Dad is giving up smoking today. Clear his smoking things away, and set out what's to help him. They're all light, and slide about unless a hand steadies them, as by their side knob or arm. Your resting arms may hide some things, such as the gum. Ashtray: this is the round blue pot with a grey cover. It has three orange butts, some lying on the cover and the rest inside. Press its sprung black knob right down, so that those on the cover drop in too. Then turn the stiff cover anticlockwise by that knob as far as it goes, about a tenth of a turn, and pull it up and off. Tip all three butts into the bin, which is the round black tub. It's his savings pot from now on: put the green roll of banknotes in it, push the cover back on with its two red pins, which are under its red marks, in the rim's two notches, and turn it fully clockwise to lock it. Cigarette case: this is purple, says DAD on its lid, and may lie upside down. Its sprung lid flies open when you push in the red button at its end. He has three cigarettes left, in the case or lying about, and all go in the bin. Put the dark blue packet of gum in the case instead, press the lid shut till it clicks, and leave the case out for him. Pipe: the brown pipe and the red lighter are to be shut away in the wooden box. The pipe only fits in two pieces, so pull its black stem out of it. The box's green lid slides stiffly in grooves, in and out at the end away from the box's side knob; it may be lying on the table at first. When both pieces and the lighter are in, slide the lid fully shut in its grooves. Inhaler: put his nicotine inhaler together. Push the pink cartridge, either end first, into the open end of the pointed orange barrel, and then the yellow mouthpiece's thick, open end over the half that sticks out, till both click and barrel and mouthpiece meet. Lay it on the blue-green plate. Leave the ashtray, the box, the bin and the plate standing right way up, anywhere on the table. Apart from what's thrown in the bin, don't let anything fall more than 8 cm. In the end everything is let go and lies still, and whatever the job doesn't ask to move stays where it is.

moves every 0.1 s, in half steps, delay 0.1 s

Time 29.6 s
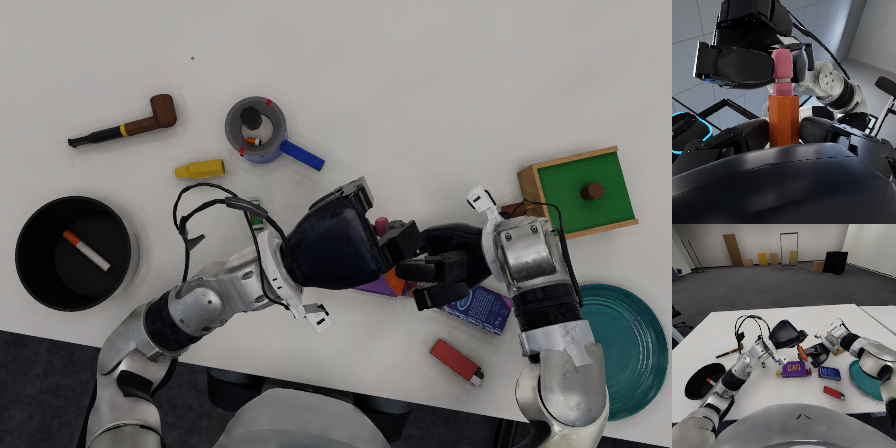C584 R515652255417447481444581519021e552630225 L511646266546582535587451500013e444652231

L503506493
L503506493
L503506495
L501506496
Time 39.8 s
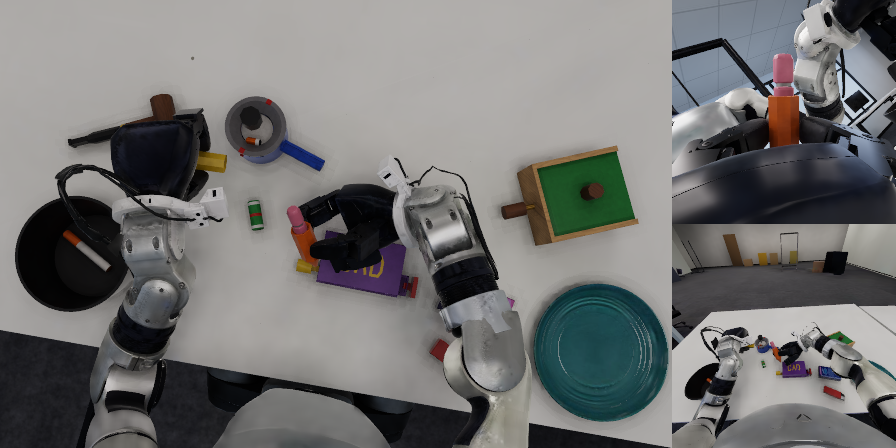C584 R492654261426450455433562541021e536633232 L458660287515597517515481597021e439655224

R495500497 L533488491526540505490
R495502497 L533490491525540503490
R495500497 L533488491525540503490
R495500497 L533486491526540505490
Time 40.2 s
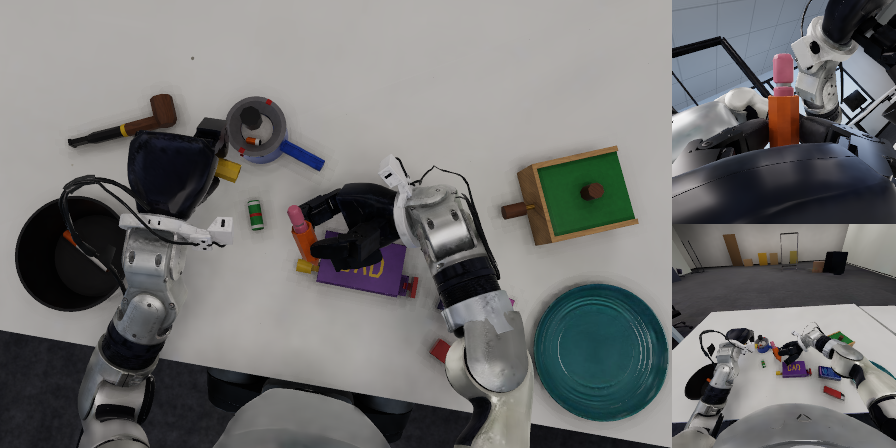C584 R492654261426451455433562542021e536633232 L463659286516595527538469587021e436655220

R497500496 L531482491528540504490
L530478489525540503490
L530476489525540503490
L530468489525538503490
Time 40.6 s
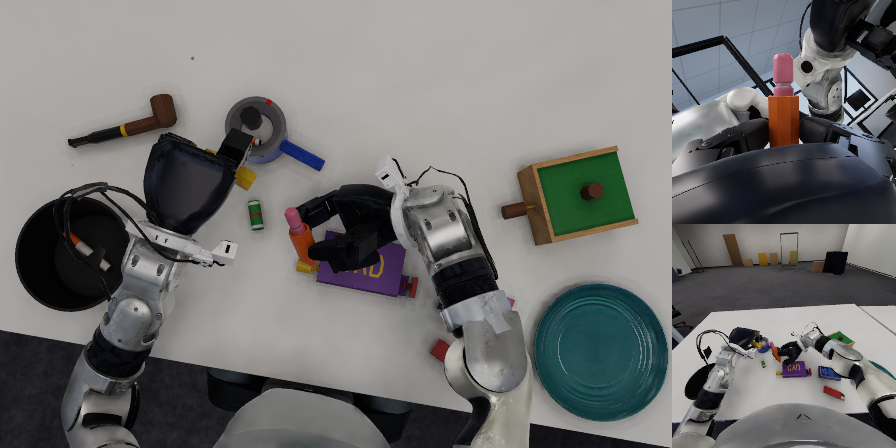C584 R491654261427450454433562541021e536633232 L468657284519591538559459570021e432654217

L529464490525538503490
L527462490523538503490
L527458492525538503490
L525456493525536501490
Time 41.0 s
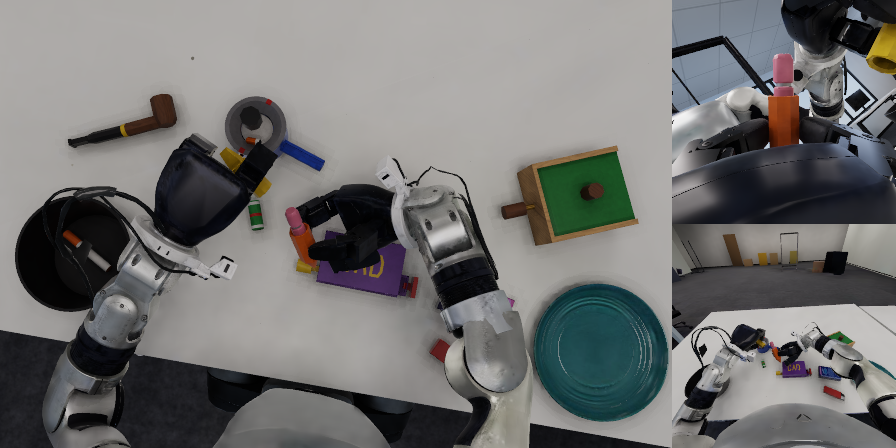C584 R491654261427450454433562541021e536633232 L474652282524585546575454547021e429651218

L525456493525536501490
L523456493525536501490
L523456493525538503490
L523458493523536501490
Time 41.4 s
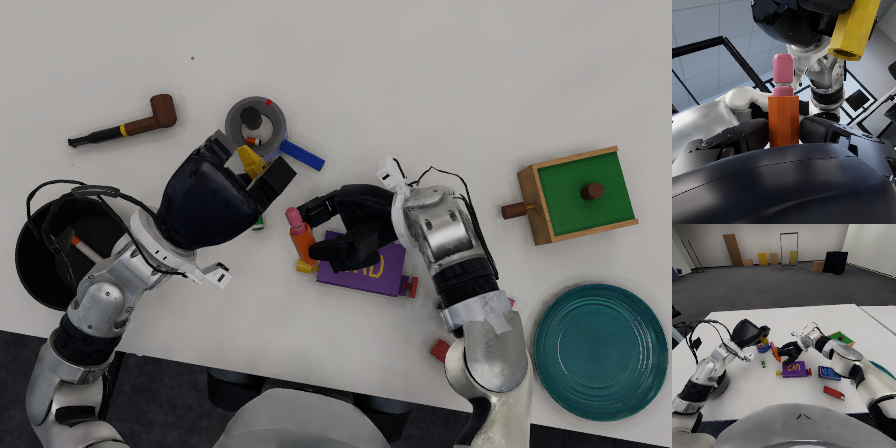C584 R491654261426450454433562541021e536633232 L479646281532579553585452521021e427647222

L521464494518530500490
L517472494512524499490
L507480496508514498490
L504480499505512497490
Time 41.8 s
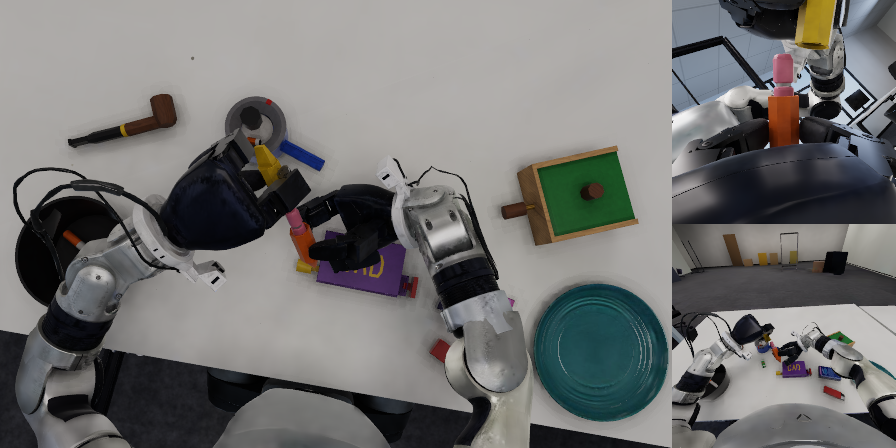C584 R491654261426450454433562541021e536633232 L482641279539574555589454500021e426643226

L504478499507512496490
L506476501510512498490
L506476499510512498490
L506476501510512498490
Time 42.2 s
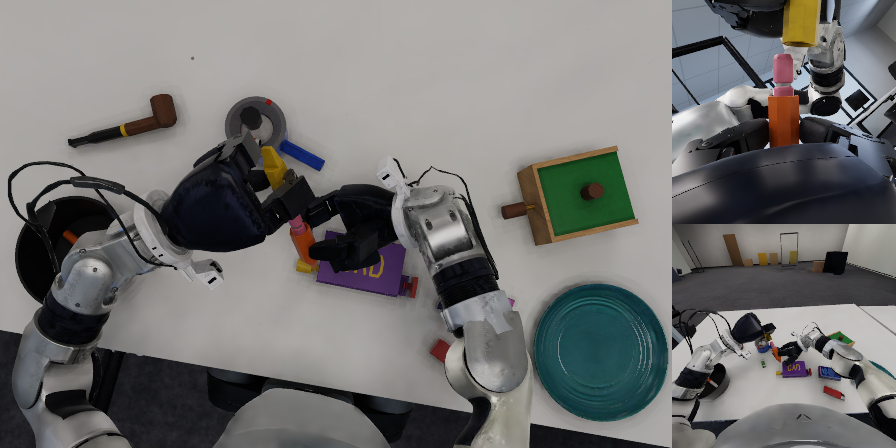C584 R491654261426450454433562541021e536633232 L484639279542572555589455491021e426642227

L502478502508510498490
L500484502504504497490
L496488503
L497486505
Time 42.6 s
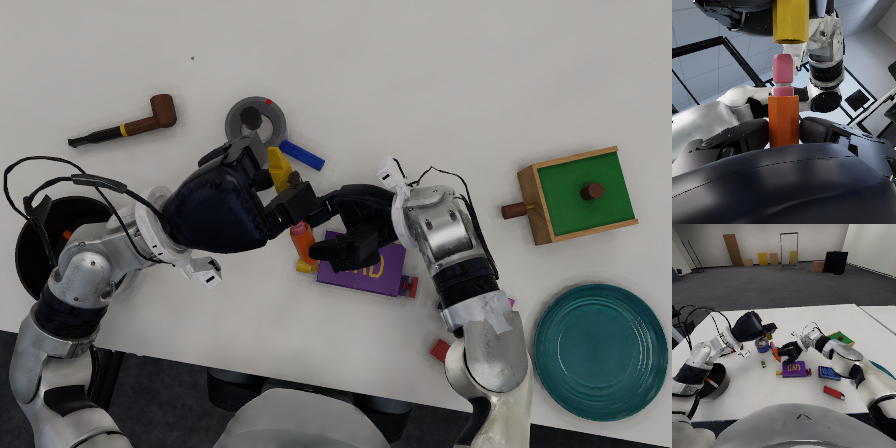C584 R491654261426450454433562541021e536633232 L485638278544571555589457484021e426640229

L497486505
L497486505
L496488503
L498490500
L498494500
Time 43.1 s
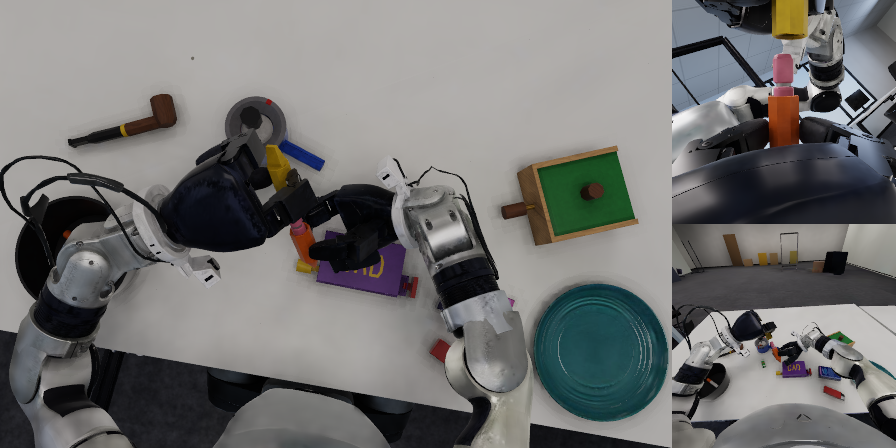C584 R491654261426450454433562541021e536633232 L485637279545570555588456485021e426640229

hold
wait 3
L499502496
L498504492502498498490
L500506490
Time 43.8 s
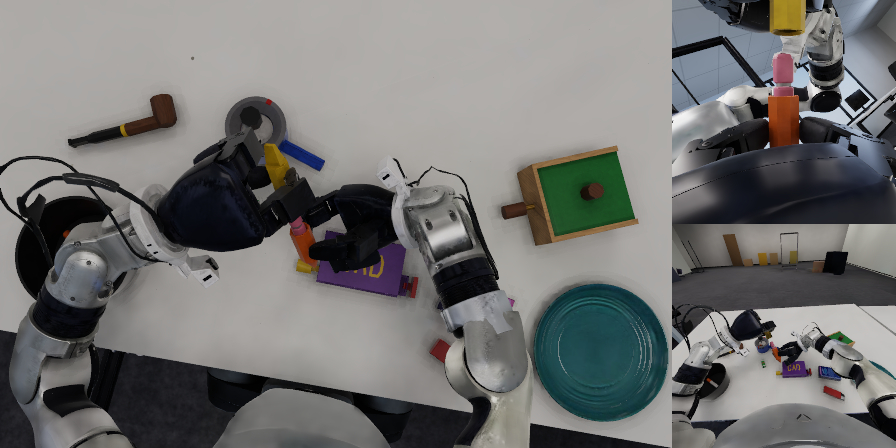C584 R491654261426450454433562541021e536633232 L485636278545570555588455485021e426640229

L500506490
L502510491
L502512489
L506514489
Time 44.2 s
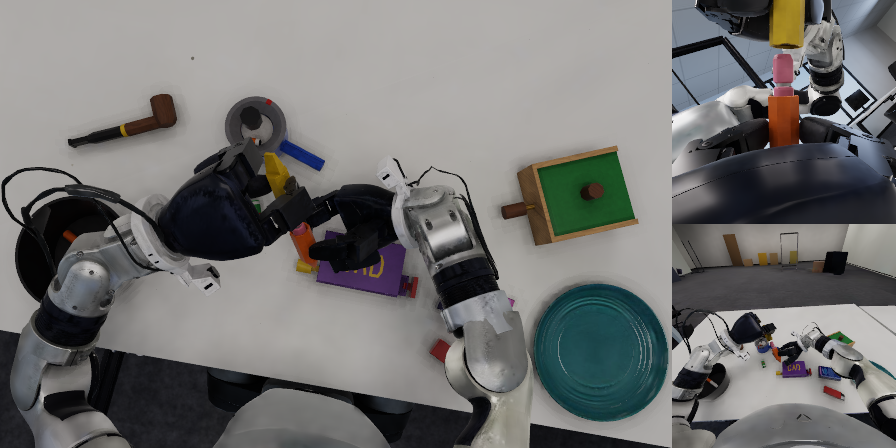C584 R491654261426450454433562541021e536633232 L485638277546569556587453485021e426642227

L505516487
L507520484
L506522482
L508524482
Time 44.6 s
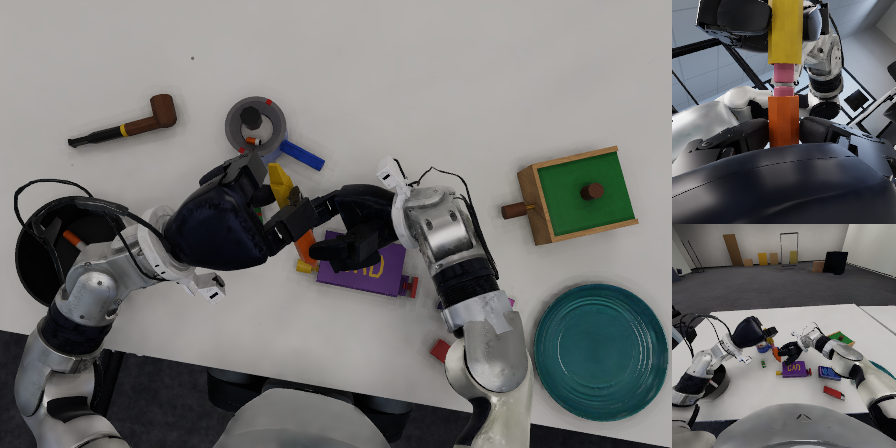C584 R491654261426451454433562541021e536633232 L486640274547568556587453486021e426644225

L508524482
L508522482
L506516489
L506516489
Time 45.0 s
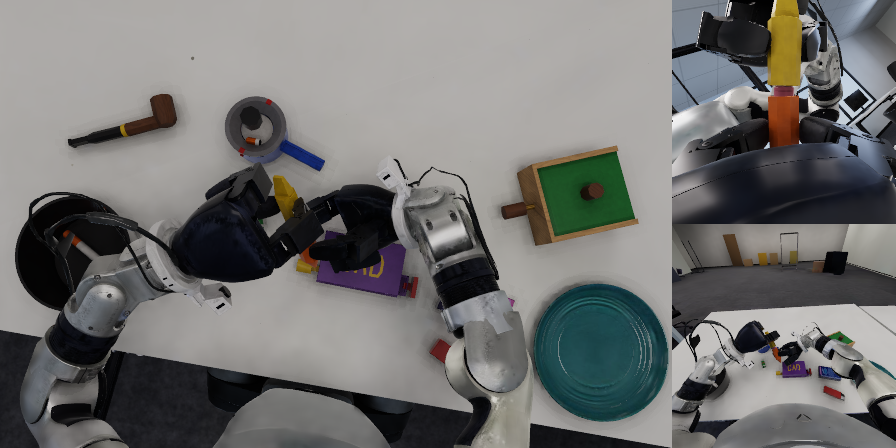C584 R491654261426450454433562541021e536634232 L487642272546568557587453486021e426646222

L505518487
L507520484
L506518489
L506518489
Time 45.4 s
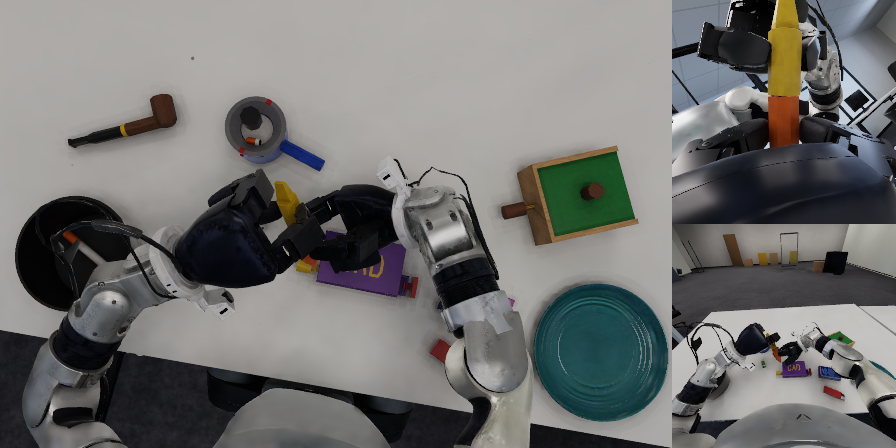C584 R491654261426450454433562541021e536634232 L487643271546567558587452486021e426647221

L506518489
L506518489497502505490
L506518489497504505490
L506518489497504505490
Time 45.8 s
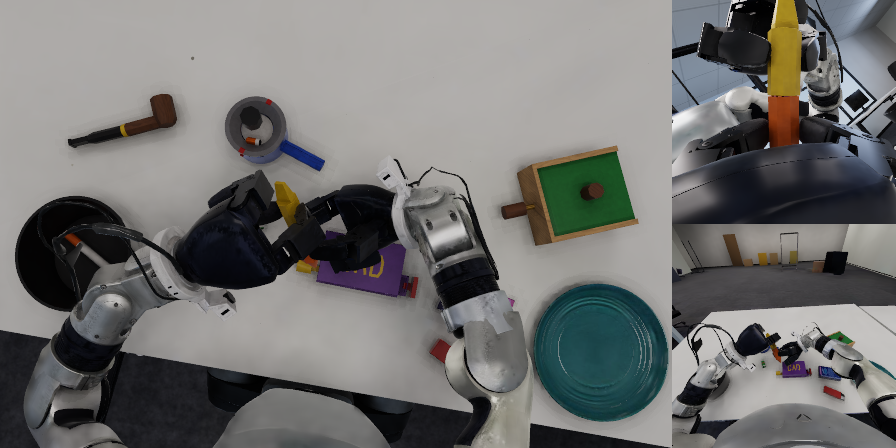C584 R491654261426450454433562541021e536634232 L487643271546567559587452486021e426648220

L506518489497504505490
L506518489495504505490
L504514491497504505490
L504512491497504505490
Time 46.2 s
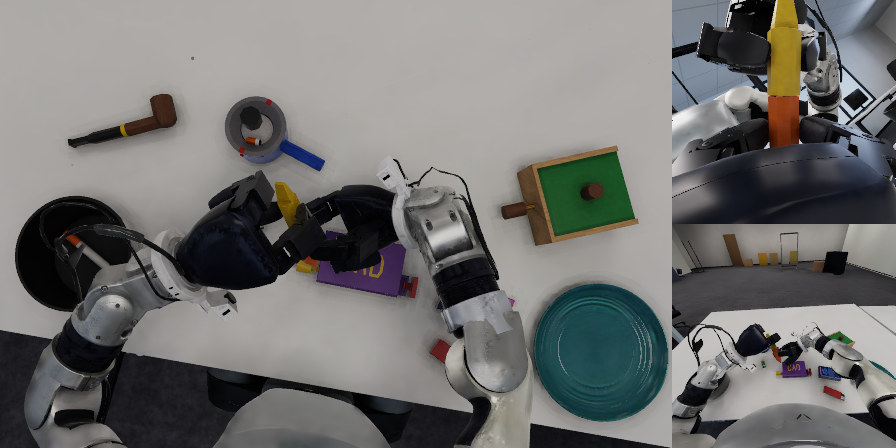C584 R491654261426451454433563541021e536633232 L487644271546567559587452487021e426648220

L503510493
L503510493
L503510493
L503510493
L503510493
L503510493
L503510493
L503510493
L503510493
L503510493
L503510493497504505524
L503510493497504505524
L503510493496504503521
R504514497497500495490 L495492507502496498513
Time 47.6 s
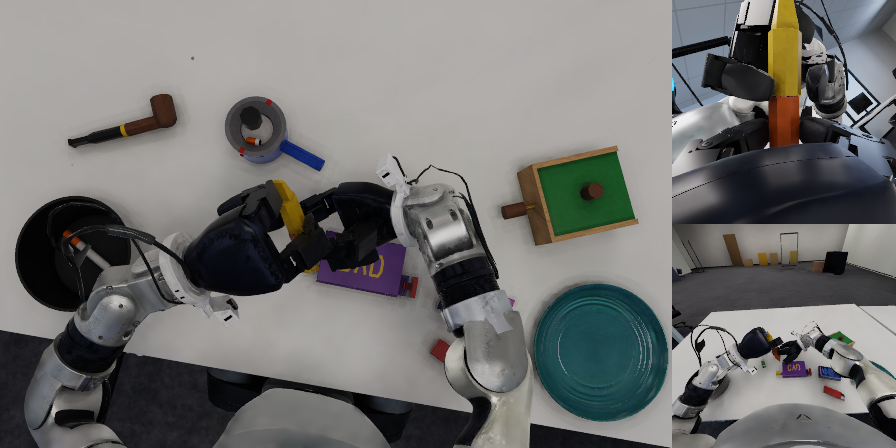C584 R491652261428449453431559542021e536633232 L488647268546570555588455484029e426648220

R504518497496500493490 L489480498504496497510
R504516497497500495490 L483470487502496498507
R530518489509500486490 L481464477502498498506
R557518482520498477490 L482462475501500496506
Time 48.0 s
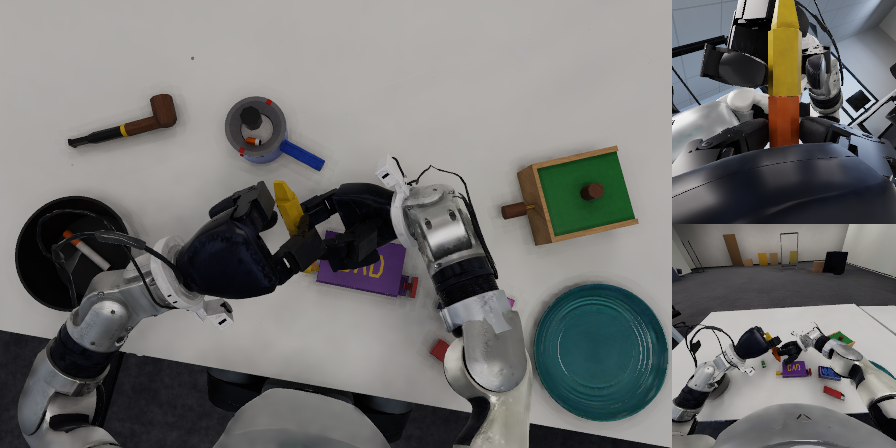C584 R492653261427451454433561541021e537633231 L486644267544570556588455486034e425647219

R552512483520498479490 L488472482502500498505
R546512478522494479490 L494482491502500498505
R554514476526496476490 L498490498502500498505
R554512483522498479490 L498496500500500498505
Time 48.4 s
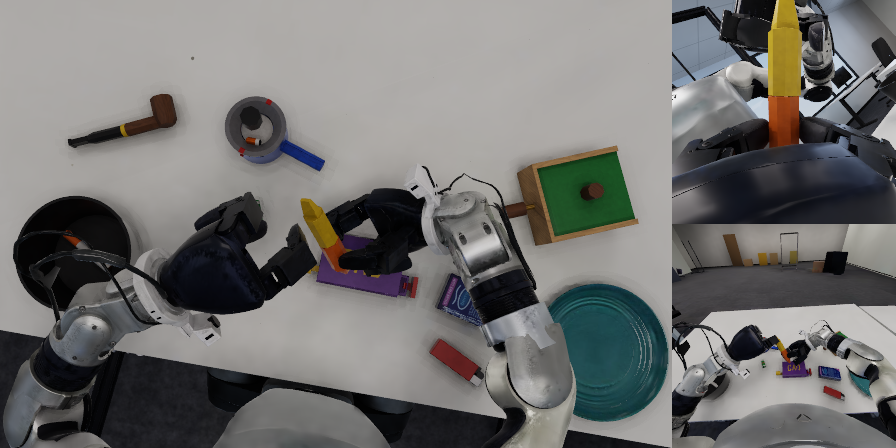C584 R502656258421466448441564549021e547632228 L484640265545569557588455485035e423645217

R549512480522496479490 L498498500500500498505
R557514478526496478490 L498498500500500498505
R554512485525498481490 L498498500500500500505
R552512483525496481490 L500498500500500500505
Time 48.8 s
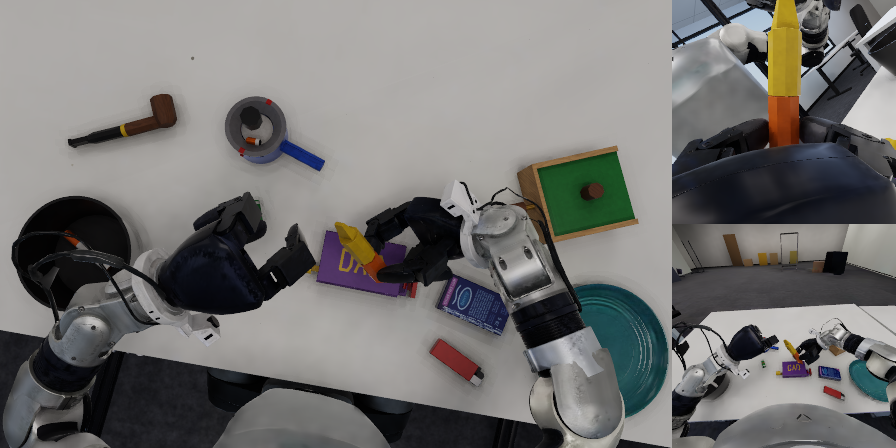C584 R513658255418485444449565557021e556629222 L484640265545569557588454485035e423645217

R557514482528496476490 L500500500500500500505
R554512487524500479490 L500500500500500500505
R554512483524498479490 L500500500500500500505
R559514481528496478490 L500500500500500500505
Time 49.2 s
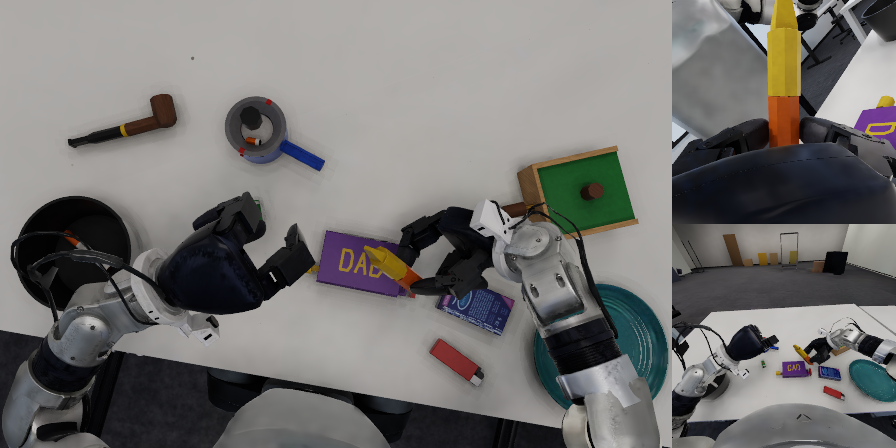C584 R522660251419503442456563564021e562626217 L484640265545569557588454485035e423645217

R556510484524498479490 L500500500500500500505
R554512485524496479490 L500500500500500500505
R562514483528496476490 L500500500500500500505
R556510486524500479490 L500500500500500500505
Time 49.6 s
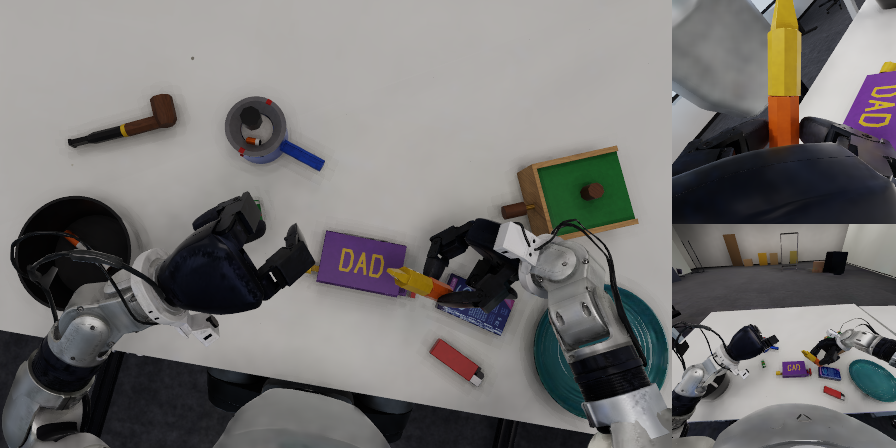C584 R532662248421520442463559572021e566624210 L484640265545569557588454485035e422645217

R554510485526498478490 L500500500500500500505
R562512483528496476490e517500454 L500500500500500500505
R556512486524498479490e514502458 L500500500500500500505
R557506490528496478490 L500500500500500500505
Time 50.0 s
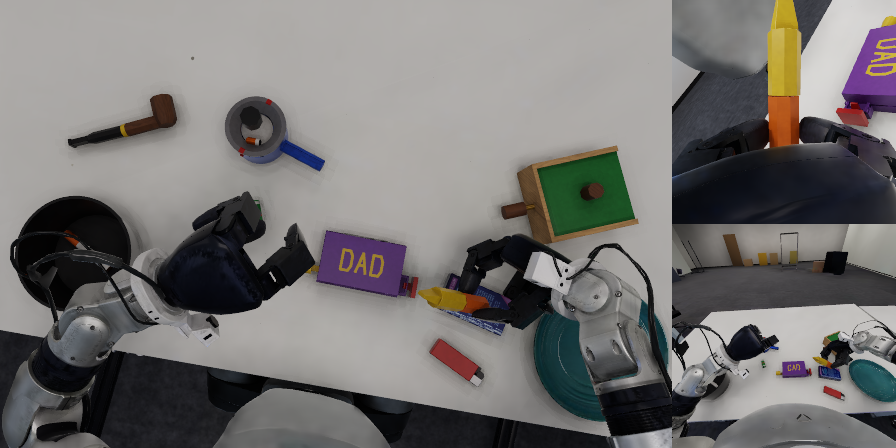C584 R542665244425538445470554579021e570622203 L484640265545569557588454485035e422645217

R565504490533496475490 L500500500500500500505
R559506490526498478490 L500500500500500500505
R555506488526496478490 L500500500500500500505
R565508486530498475490 L500500500500500500505
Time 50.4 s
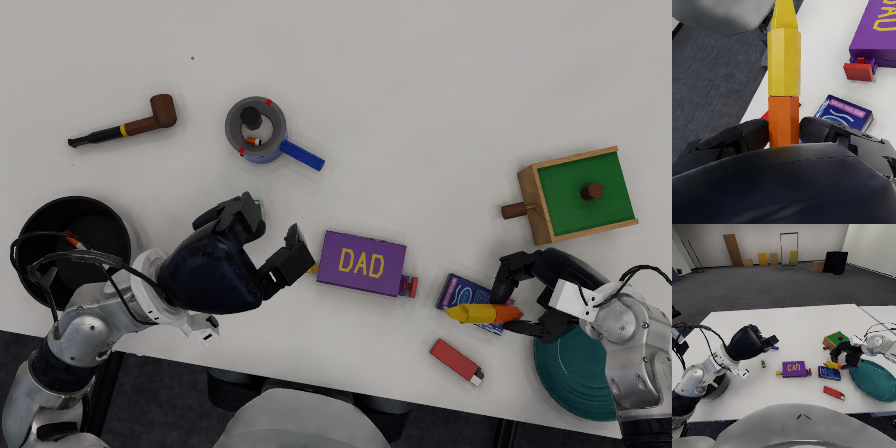C584 R551667241432554450474545585021e571621196 L484640265545569557588454485035e422645217

R561506487526500478490 L500500500500500500505
R559508488528498478490 L500500500500500500505
R569508486529498473490 L500500500500500500505
R562506485524500477490 L500500500500500500505
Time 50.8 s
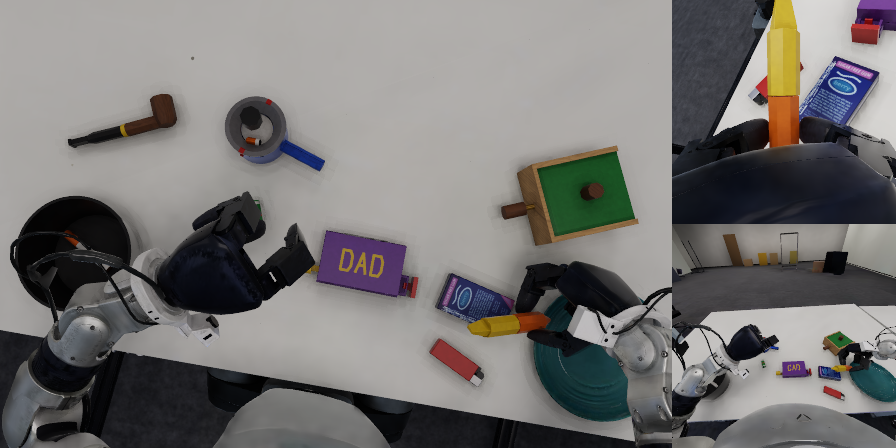C584 R561669238440569459478536591021e572620191 L484640265545569557588454485035e423645217

R563506487526498476490 L500500500500500500505
R572510481529500473490 L500500500500500500505
R565508480524500477490 L500500500500500500505
R566506482524500477490 L500500500500500500505
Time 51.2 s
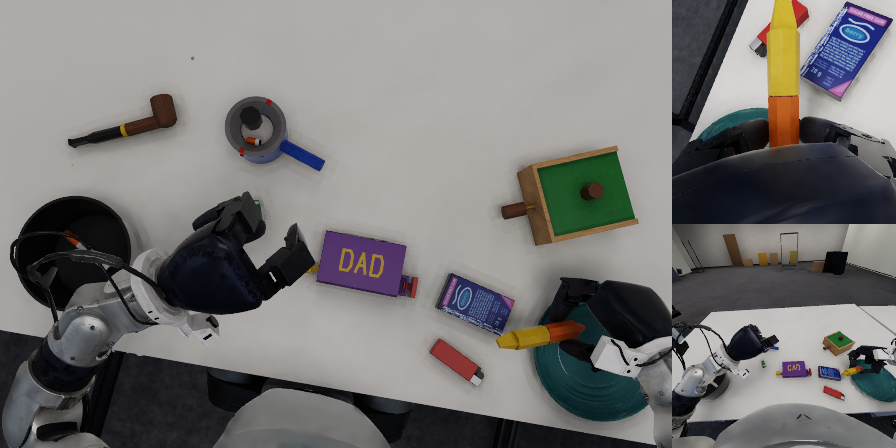C584 R571671236451582469481524595021e572618186 L484640265545569557588454485035e423645217

R572510481527500474490 L500500500500500500505
R565508478522502477490 L500500500500500500505
R565506478522500477490 L500500500500500500505
R563506481522500479490 L500500500500500500505
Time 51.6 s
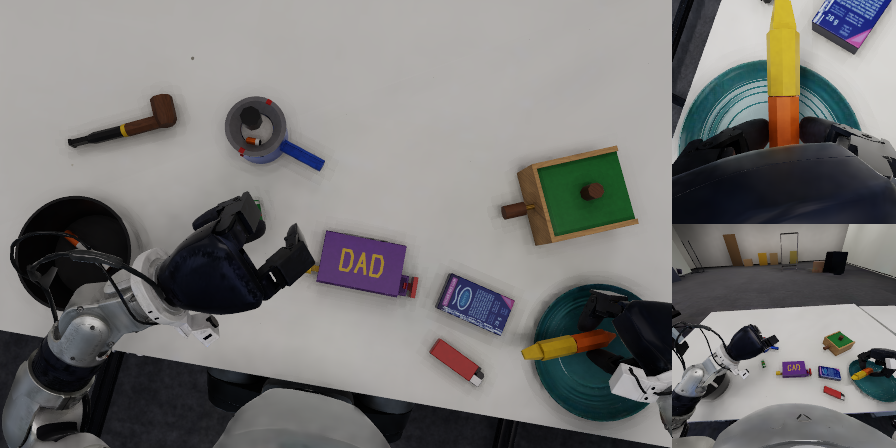C584 R581673233462591481482513598021e572619185 L484640265545569557588454485035e423645217

R563510477520502477490 L500500500500500500505
R549514481515502483490 L500500500500500500505
R539516484511502485490 L500500500500500500505
R536516486510502488490 L500500500500500500505
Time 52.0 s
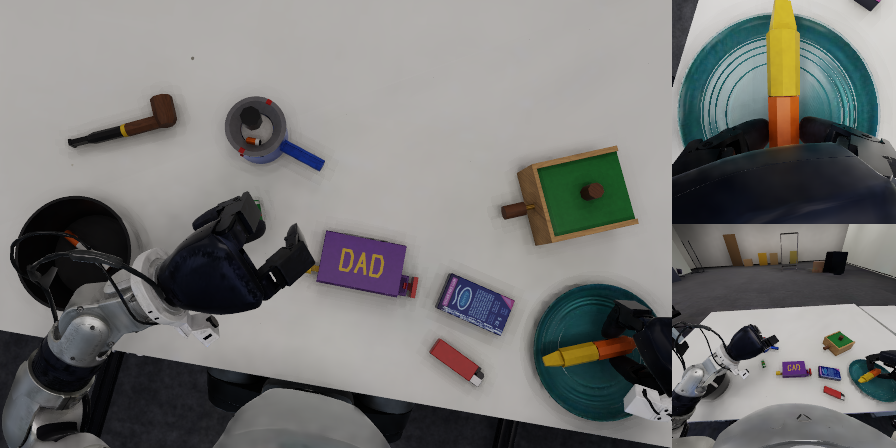C584 R589676231472595491482504598021e572620185 L484640265545569557588454485035e423645217

R530510486506502491490 L500500500500500500505
R520510488503502493490 L500500500500500500505
R516512488 L500500500500500500505
R512516489 L500500500500500500505
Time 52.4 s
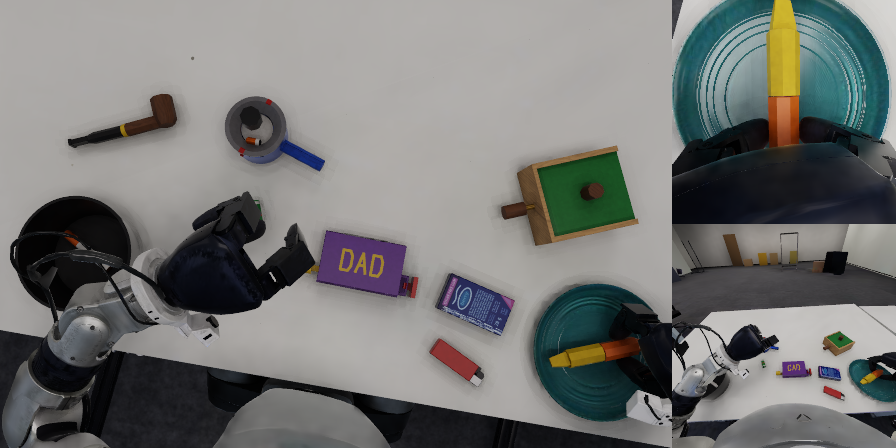C584 R592678230475597495482500598021e572623186 L484640265545569557588454485035e423645217

R512518489
R512516489
R512512489
R512504489
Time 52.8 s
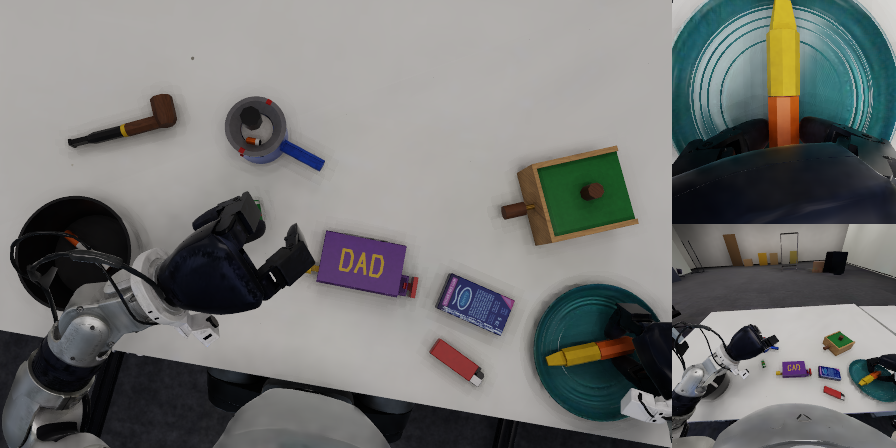C584 R592681230475597495481500598021e572625187 L484640265545569557588454485035e423645217

R512500489
R510500490
R510500490
R510500490
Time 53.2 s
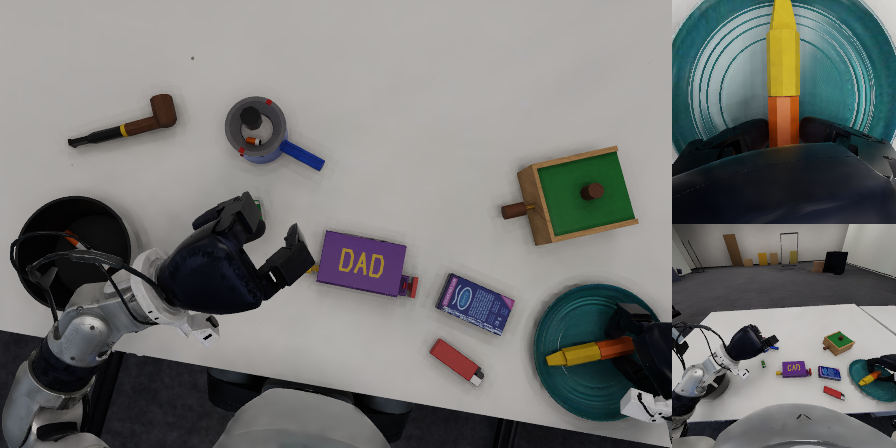C584 R592681230476597495482500598021e572626187 L484640265545569557588454485035e423645217

R511498492
R507498494
R505498497
hold
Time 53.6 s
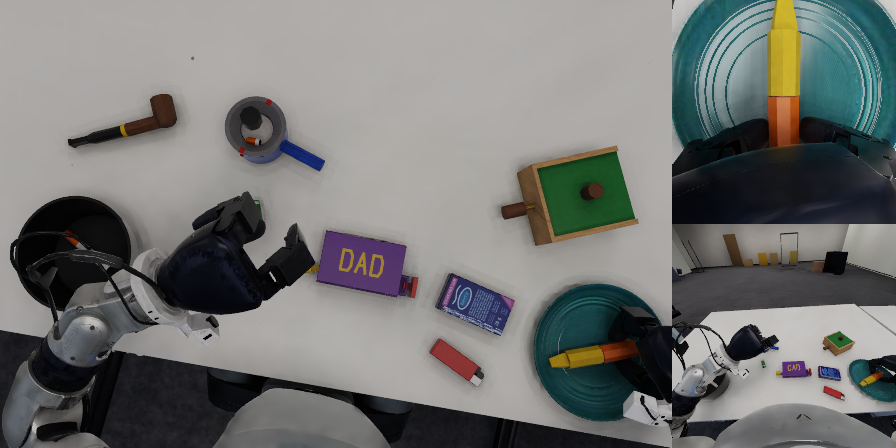C584 R593681229476597495483501598021e572625187 L484640265545569557588454485035e423645217

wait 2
R500500500502500500525 L502512498485490497496
R500500500502500500525 L503524495472482496500
R500500500500500500519 L504526491464476493500
R500500500500500500513 L506524489464476493500
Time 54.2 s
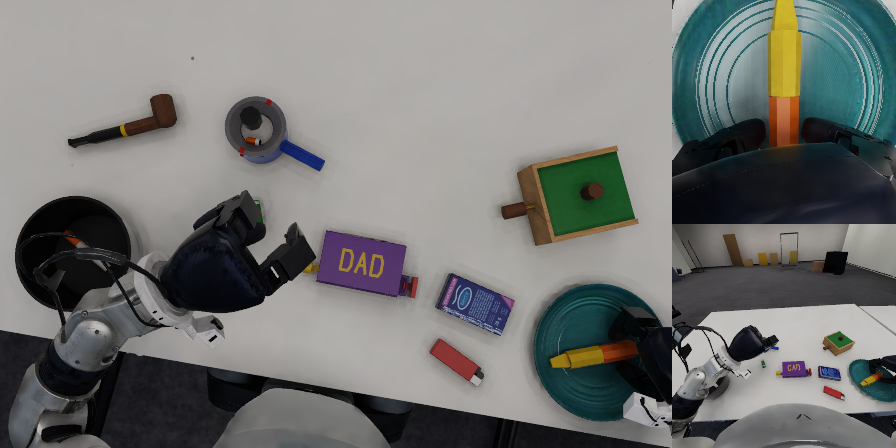C584 R593681229476597496483500599029e572625186 L484642264543573553588452496035e424647215

R494470501502498500509 L506516489462474494500
R488442502506494499507 L506510489462474494500
R466428505514488499506 L506504489464476495500
R441436512520482500505 L506502489466478495500
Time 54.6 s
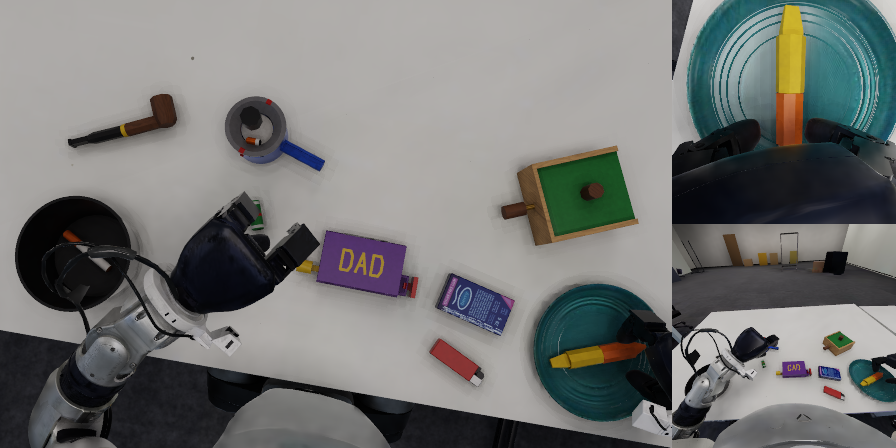C584 R593675228479598496481500598035e572621184 L484645263538583542584451522035e427651214

R446454513518484500505 L504500491474484495500
R435470514520478500505 L504500491474484495500
R426480509522474497505 L506500491472482496500
R436482505520476498500 L507498492479484496500
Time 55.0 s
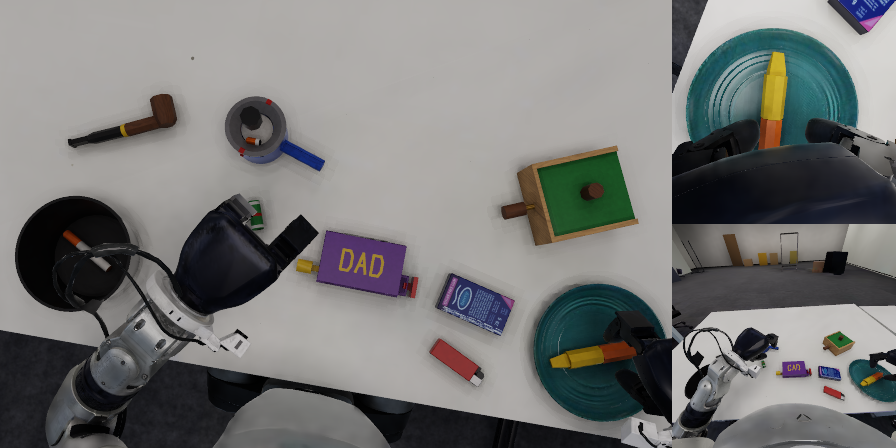C584 R584667229480598505471489595035e570613178 L485645262536588531579453540035e430654214

R430492507522476497500 L505500493477482499500
R422500506526472497500 L503502493473480499500
R435502503520478496500 L503500495479484498500
R431504504522476495500 L503500493477482499500e538514515
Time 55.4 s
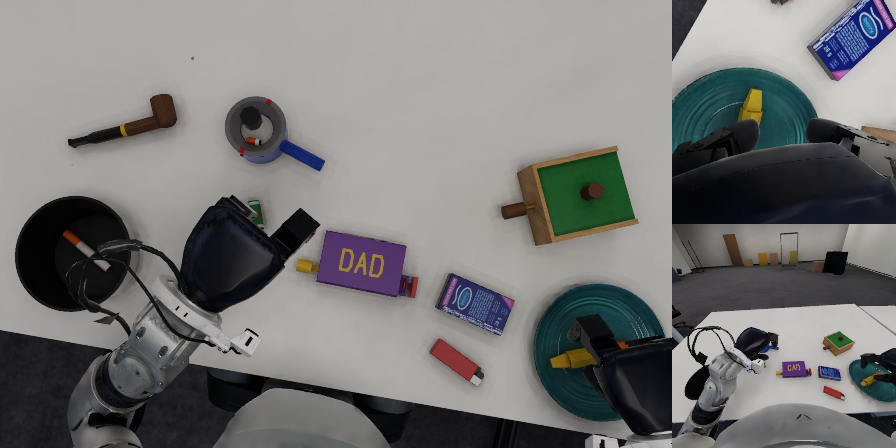C584 R572665230480597516457477587036e569609175 L485645261536591520573459555035e435656217

R427504503523474495500 L503500493475480497500e544514517
R436504499520478496500 L503498495481482498500
R433504500520476496500 L499502496480482500500
R425504502523474495500 L503500493475480499500
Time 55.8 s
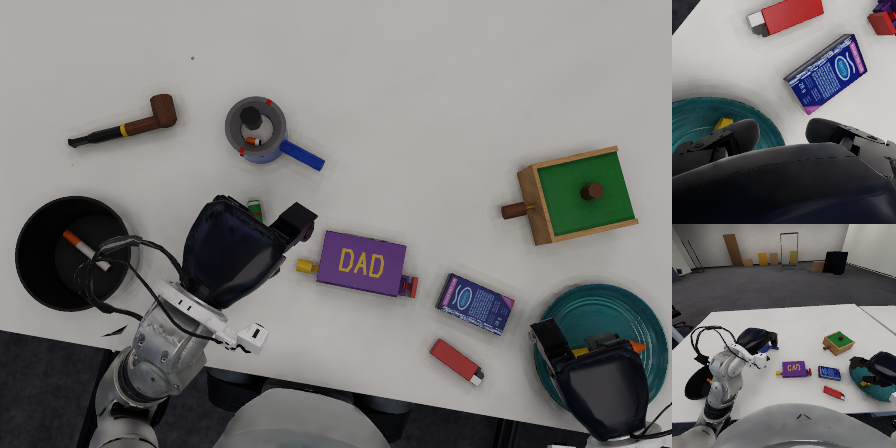C584 R562664231480594526446467578036e568608175 L486645260536593510565467568035e441658220

R433504500520476498500 L505498495479484496500
R429504501522476497500 L503504493479482496500
R422504500524472497500 L503512493475480497500
R431504500520476498500 L503508495479482498500
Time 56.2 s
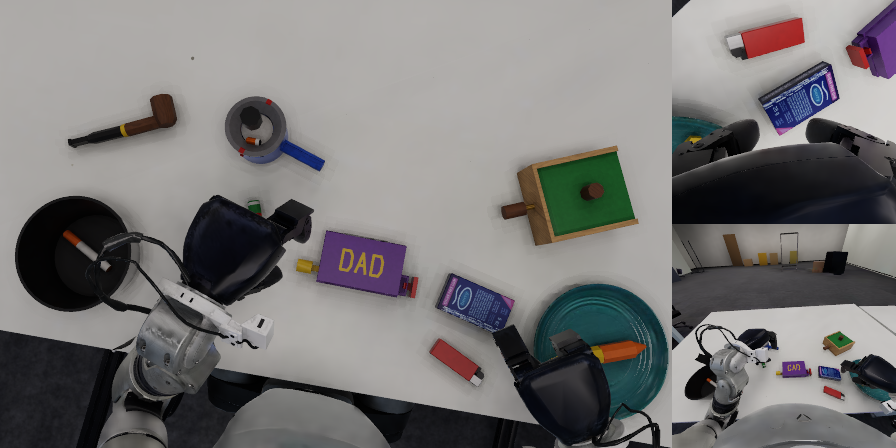C584 R551665232480591536436460565036e569610176 L486646259538592500557477579035e445658223

R427502501520474498500 L504530497482484500500
R420502500524472497500 L503550495482484500500
R428502499520476500500 L503548495484488499500
R436506497518478498500 L504552499490490500500
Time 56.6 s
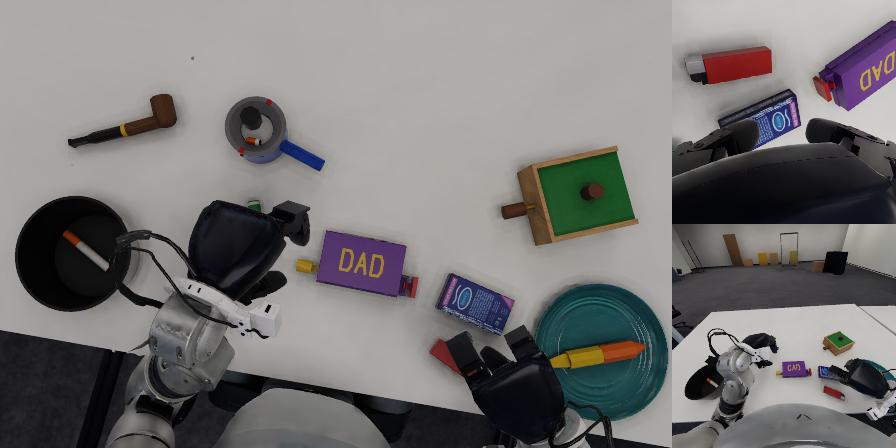C584 R540665233476586545426454549036e570615178 L486652258540591490548488587035e448660220

R436512497518478498500 L504564499490490500500
R430516496520476498500 L507576494487492499500
R448512497514482499500 L509550496494496499500
R458512496512486498500 L509540496496498499500
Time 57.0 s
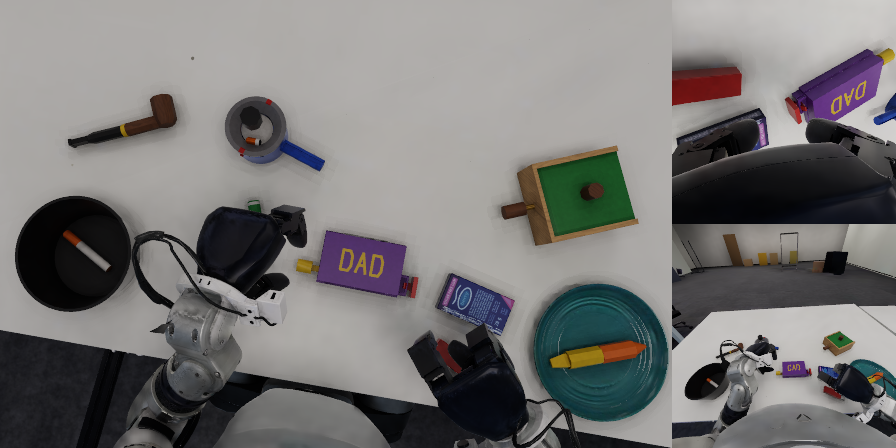C584 R530667233473581551420451535036e571622180 L485663258542590486541495591035e448662212

R462516496510486498500 L509536496498500498500
R460518494510486500500e496544501 L509540494496500499500
R466516493508488500500e494538499 L511532496498500500500e512506479
R469508498508490500500 L511524496498500500500
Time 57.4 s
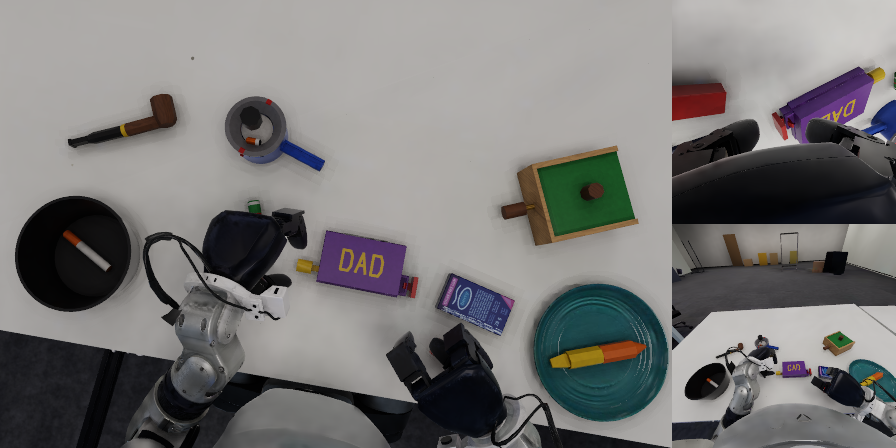C584 R525671233471579554418451528036e571628182 L485670258543589484538498592035e448663208

R472502502508490500500 L509518496
R475502499507492503500 L504516499500500502500
R475502497507492503500 L505514497
R474504495507492503500 L507514496500500500500
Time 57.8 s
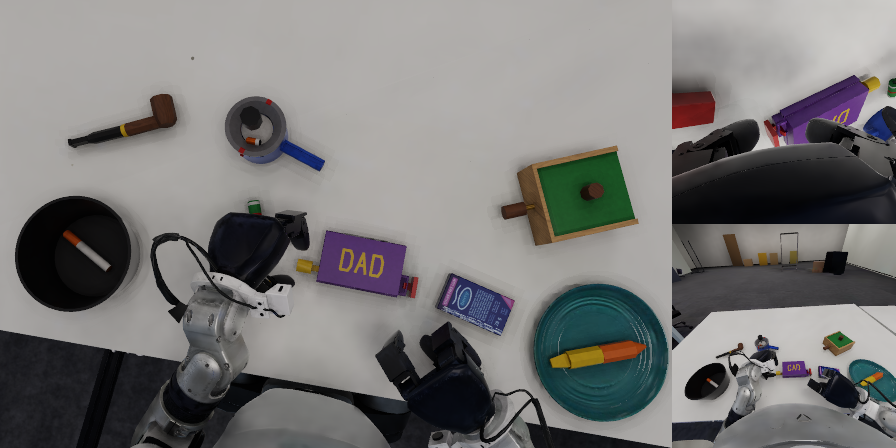C584 R523672234470577556416451523036e570632182 L485674257543589483537500593035e449664206

R474504493505492503500 L507514494500500500500
R478504492503494504500 L507510496
R482500494501494504500 L509502496
R484498493499496504500 L509498496
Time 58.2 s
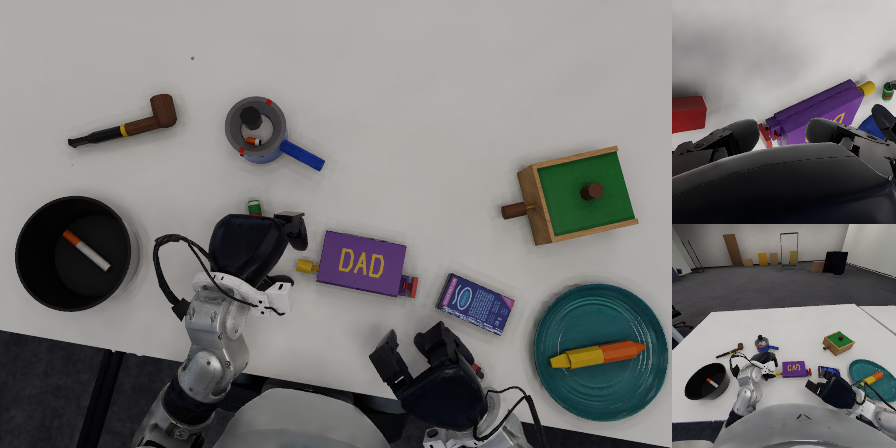C584 R521673234470576557415451520036e570634183 L485677257543589482535501593035e449664205

R486496493499496504500 L509496496
R486496493 L509496496
R484496493499496504500 L509496496
R487496495 L507496496
R491498496 L504496497
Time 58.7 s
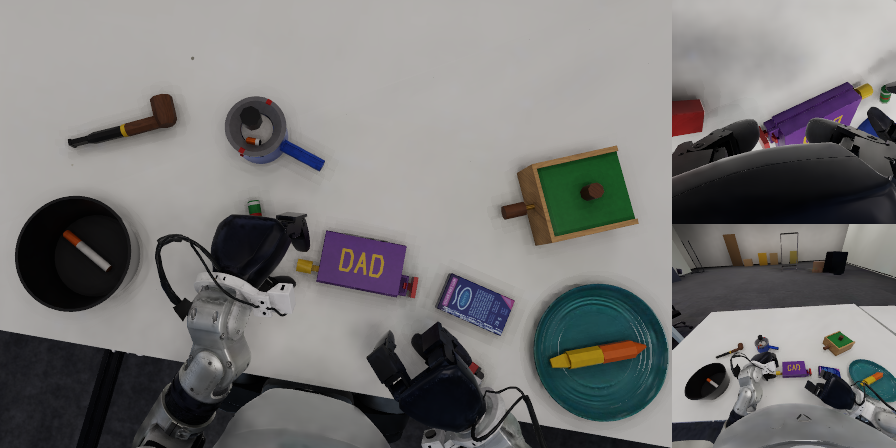C584 R520673233468576557415450519036e570634183 L486677257543588482537501593035e449664205

R495498497
hold
hold
hold
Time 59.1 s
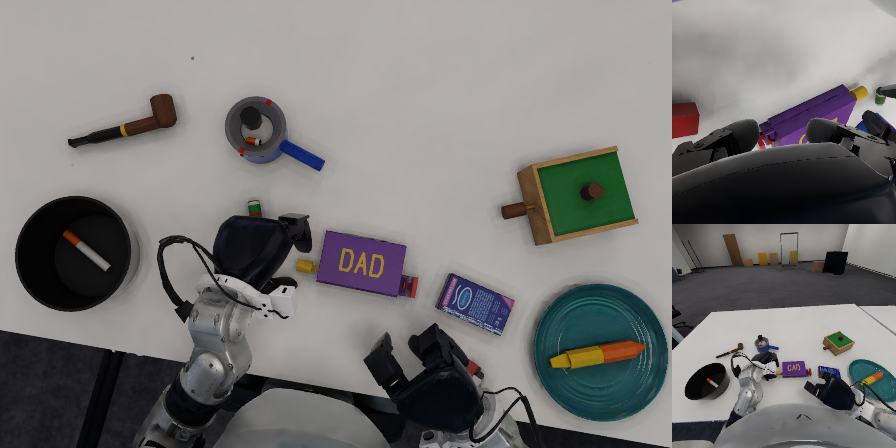C584 R519673233467576556416450519036e570634183 L486676257543589482537500593035e449664204

hold
R500500500500500500462 L502512500
R500500500500500500462 L504520499
R500500500500500500474 L505526497
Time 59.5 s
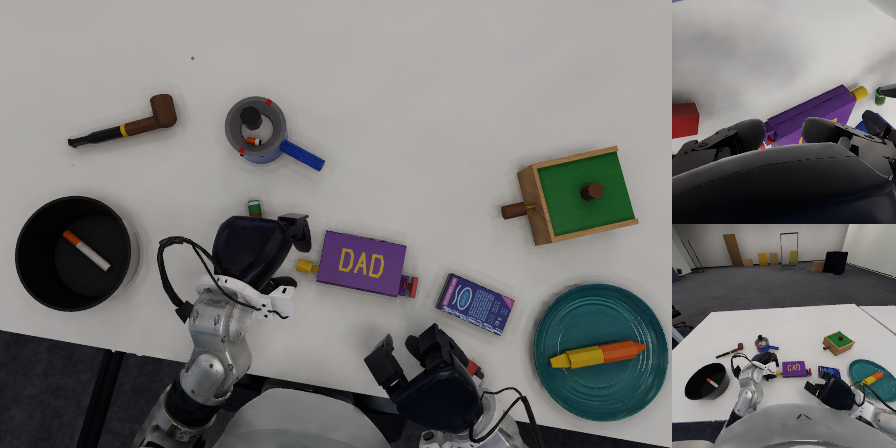C584 R519673233467576556416450519019e570634183 L486677257543589484536500593035e449664204

R500500500500500500492 L505518497
L505516497
L505516497
L507518496
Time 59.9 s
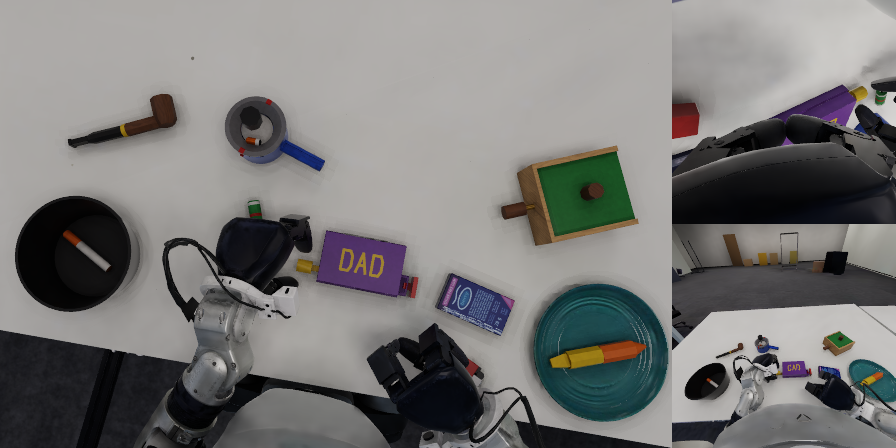C584 R519673233467576556416450519000e570634183 L486680257542589484536500593035e449664203

L507518496
L507516496
L505512497
L504506497
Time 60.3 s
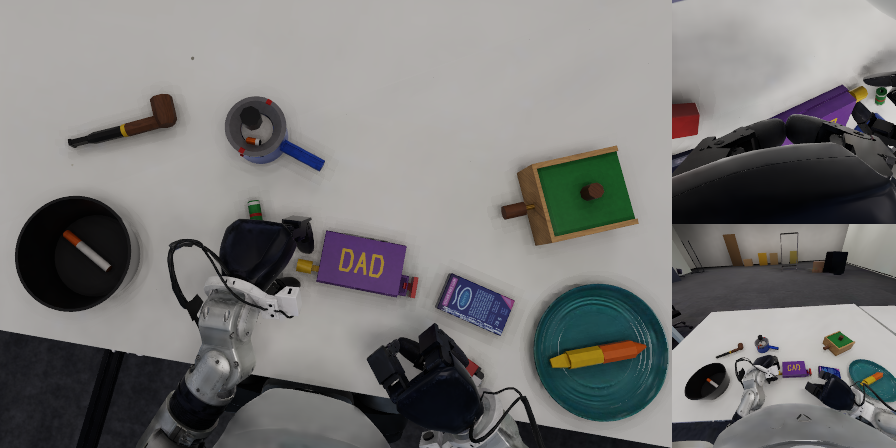C584 R519673233467576556416450519000e570634183 L487683257542589484536500593035e450664202

L504504497
L504502497
L502502498
L502502498
L502502498
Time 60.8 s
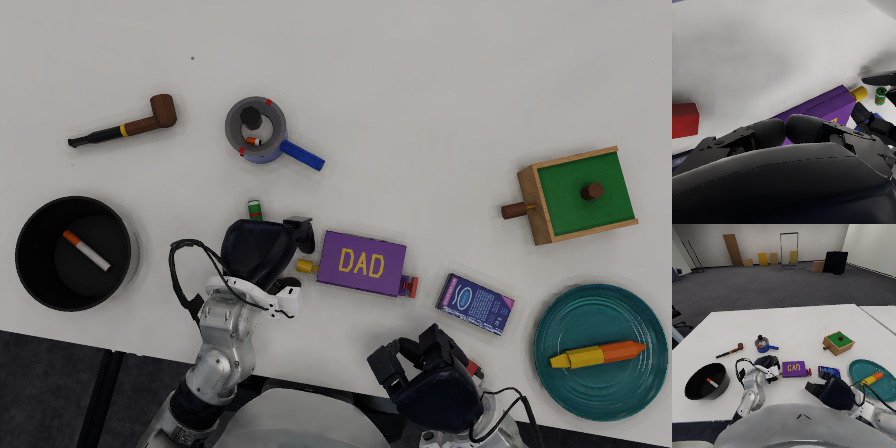C584 R519673233467576556416450519000e570634183 L487683257542589483536500593035e450664202

hold
L500500498498500498466
L500500500498500500466
L500500500500500500477
